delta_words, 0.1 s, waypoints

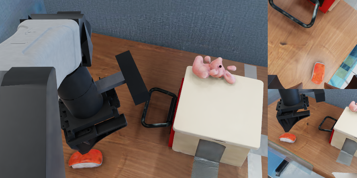R -98 545 288, 22 98 1, 31 -6 -95, 46. Camera 610, 0 81 59, 100 0 0

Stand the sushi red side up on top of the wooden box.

R left 17 down 3 near 17 tipaway 3 cw 16 close 1
